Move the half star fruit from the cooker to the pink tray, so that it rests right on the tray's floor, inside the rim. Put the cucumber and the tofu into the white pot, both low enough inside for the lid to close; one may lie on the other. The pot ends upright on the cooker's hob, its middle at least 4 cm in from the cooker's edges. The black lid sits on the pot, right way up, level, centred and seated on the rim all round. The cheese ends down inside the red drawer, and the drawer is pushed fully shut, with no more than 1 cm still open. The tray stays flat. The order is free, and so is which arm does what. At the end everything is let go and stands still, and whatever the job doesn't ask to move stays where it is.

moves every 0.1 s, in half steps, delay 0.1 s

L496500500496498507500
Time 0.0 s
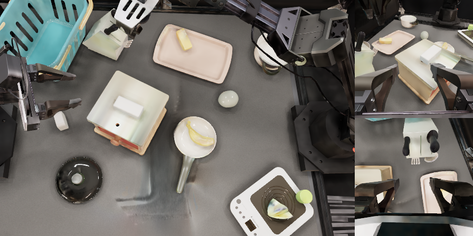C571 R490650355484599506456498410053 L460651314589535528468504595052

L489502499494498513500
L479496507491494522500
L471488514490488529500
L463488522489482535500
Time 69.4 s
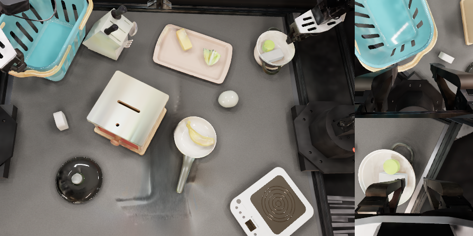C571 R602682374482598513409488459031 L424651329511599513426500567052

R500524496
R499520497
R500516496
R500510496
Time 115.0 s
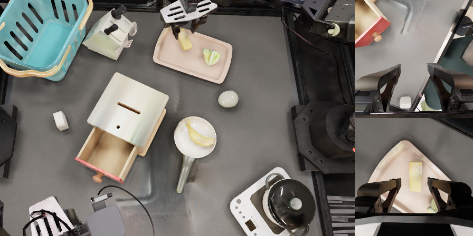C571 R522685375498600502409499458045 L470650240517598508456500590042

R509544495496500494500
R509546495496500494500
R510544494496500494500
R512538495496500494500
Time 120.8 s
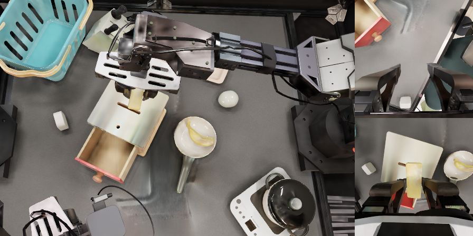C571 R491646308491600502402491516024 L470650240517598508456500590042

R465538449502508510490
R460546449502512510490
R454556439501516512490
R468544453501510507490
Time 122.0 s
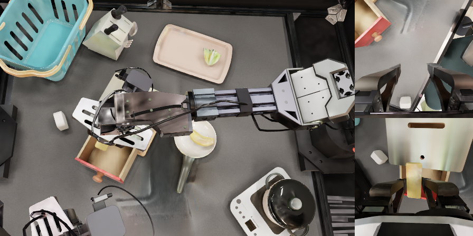C571 R475661291476597507410475536024 L470650240517598508456500590042

R485510477502502505490
R484510479502502505490
R485510477502502505490
R486510479
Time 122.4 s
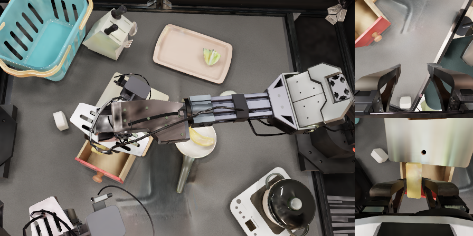C571 R474663289474596508411473538023 L470650240517598508456500590042

R487504482
R491500487
R494500490
R495500488
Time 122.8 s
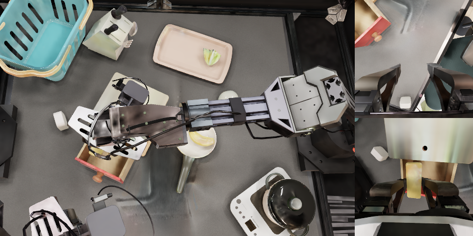C571 R472664288473596509412472538023 L470650240517598508456500590042

R495500488
R495500488
R498502490
R498500495
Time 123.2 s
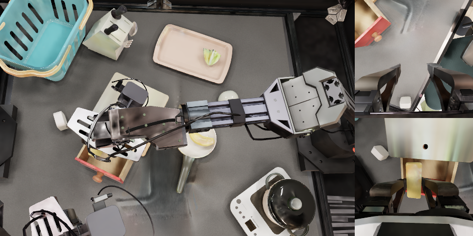C571 R472664287473596509412472538023 L470650240517598508456500590042

hold
hold
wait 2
R498510499
R500520500
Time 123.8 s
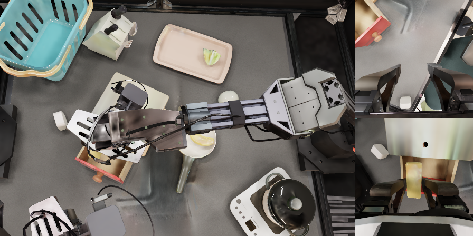C571 R472664286472596509412471537023 L470650240517598508456500590042

R500536500
R504554500
R505564503
R506568505
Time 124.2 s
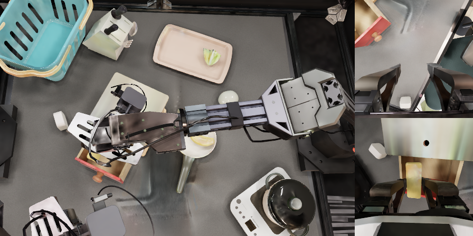C571 R471669286471595509412470537023 L470650240517598508456500590042

R507564504
R507558504
R506546505
R506540505
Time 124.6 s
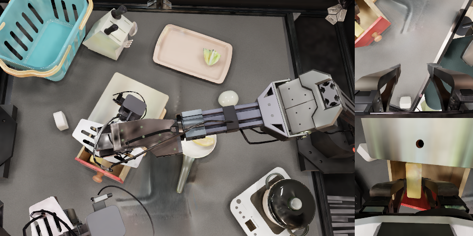C571 R471678285471595509412470537023 L470650240517598508456500590042

R508534506
R505532507
R508526506
R508524506
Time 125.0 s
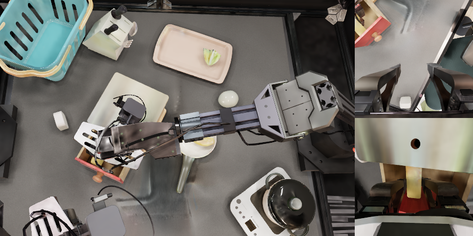C571 R471682285471595509412470537023 L470650240517598508456500590042

R510526507
R507528508
R507528508
R509522509
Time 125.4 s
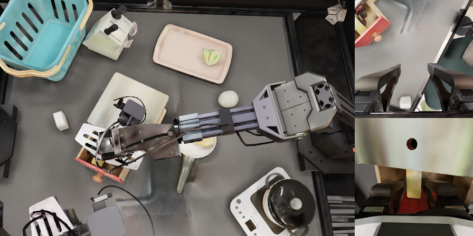C571 R470684285471595509412470537023 L470650240517598508456500590042

R509518509
R509512509
R509514509
R509510509
R509512509
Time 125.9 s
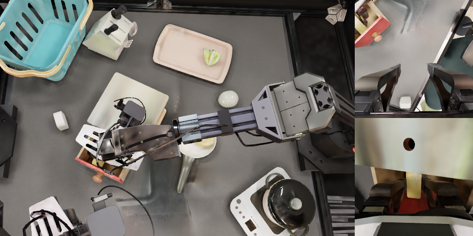C571 R471685285471595509412470537023 L470650240517598508456500590042

R505506509
R504504506
R503502504
hold
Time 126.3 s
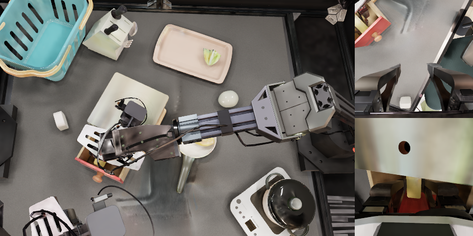C571 R472686286472596509412471537023 L470650240517598508456500590042

hold
hold
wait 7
R500500500502500501514 L501500498500500500494
R498498499501500503510 L501500498500500500494
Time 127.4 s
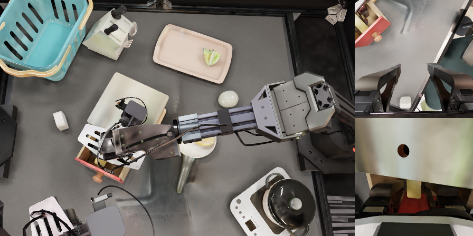C571 R472687286473596509412471537025 L470650240517598508456500590040

R500498500500500500506
R498494499
R498496499
R496492498
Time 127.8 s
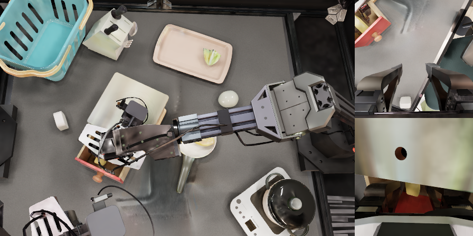C571 R472687286473596510412471537033 L470650240517598508456500590036

R496496498
R496496498
R498476499
R500456500
R502430501
R502408501
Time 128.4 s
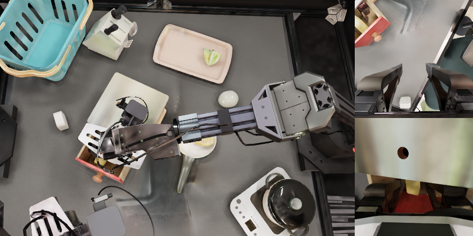C571 R473685286475596510412473538033 L470650240517598508456500590036

R503396499
R520400501501490503500 L498514508501498498500
R536406504500484500500 L496528516501496498500
R545416504501484498500 L495538524504492497500
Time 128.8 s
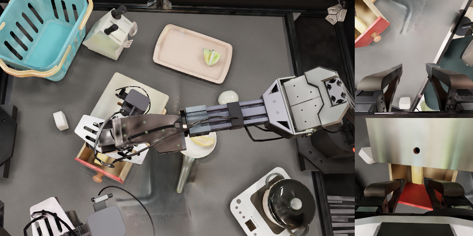C571 R474671287474596509411473535033 L471651240517598508456500590036

R557446510503482495500 L494550535503490495500
R567470513504478491500 L493562546503486495500
R571480515504476491500 L493570555504484493500
R552486512501484494500 L495550542503488495500
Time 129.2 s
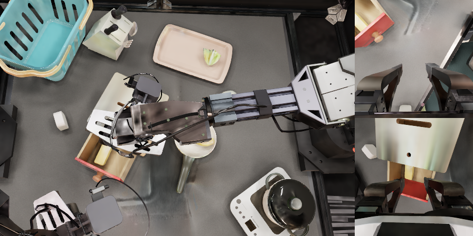C571 R484662288477597507406475523033 L470661245519598511451500587036

R556494514503480495500 L495552542504490496500
R568500516504474491500 L496560545504488496500
R569500514504476491500 L494562544504488496500
R574504517506476492500 L496558536504490497500
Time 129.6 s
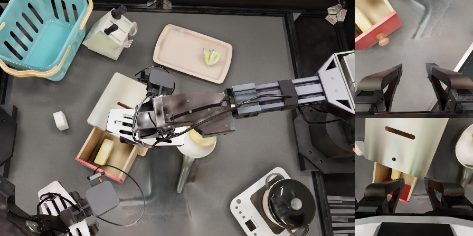C571 R494660290480598506403480510033 L469670250522597513445501584036

R581506518507472490500 L497558525504494500500
R570506517506476492500 L499546520
R572510518506474492500 L500544522
R581512518507472490500 L503544526
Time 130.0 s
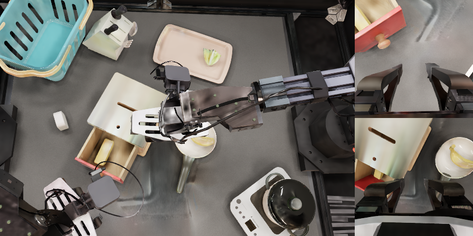C571 R506660292484599506401484493033 L469678253523596515443501582036

R573510516509476491500 L505540527
R573512516509476491500 L510526543
R579516517509472491500 L515516559
R571512515508474493500 L515512561
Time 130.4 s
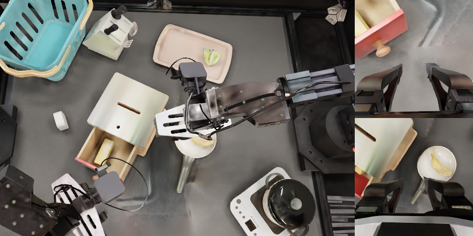C571 R519661295487599508403489477033 L472682256523596515443501582036

R573514514508474493500 L515508563
R581516516511472492500 L515506563
R572516511511474492500 L515504561
R569516510511474492500 L514504563
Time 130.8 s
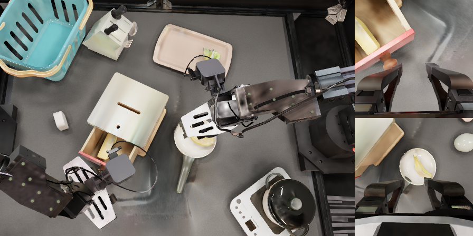C571 R531661298488599511408493462033 L476683265523596515443501582036

R568520507509474491500 L512502557
R564518507508476493500 L509502554
R549518504508480493500 L507500544
R530516502505488494500 L506500538
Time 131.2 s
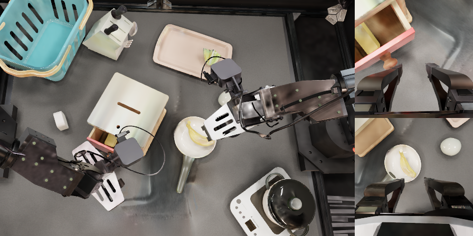C571 R541661300489598514414497450033 L479684273523596515443500582036

R517516497503494495500 L506502534
R510518498503496495500 L506502534
R507516499 L504500529
R507518499503496495500 L503502526
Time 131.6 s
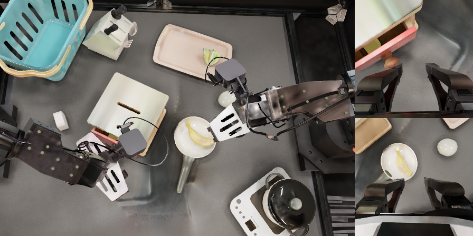C571 R543661300489598515415498447033 L480684278522596515443500582036

R508518497 L505500525
R506514496 L507500526
R505512498 L507500526
R503508499 L504500520
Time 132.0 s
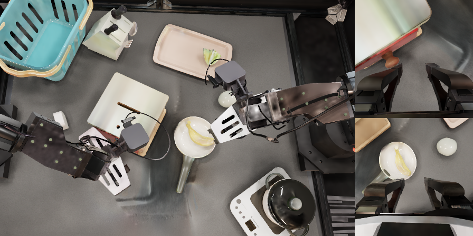C571 R544662300490598515416500446033 L481684281522596515443500582036

R500506500 L502502514
L500502509
L500502509
L501500507
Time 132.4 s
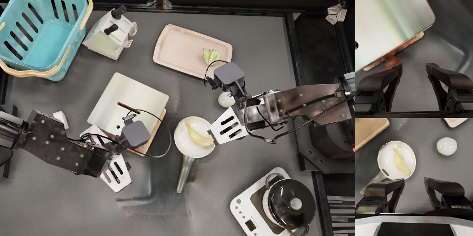C571 R544663300491598516416501446033 L482683282522596515442500582036

L501502507
L498502508
L500502504
hold
hold
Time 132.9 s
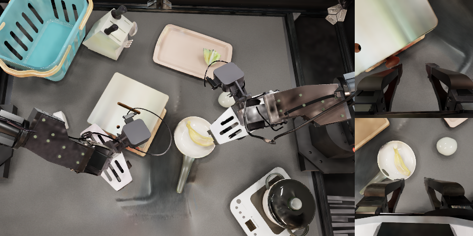C571 R544663300491598516416501446033 L482684282522596515442500581036

hold
L492488494
L487476487
L463452480
L443432472
L421426474
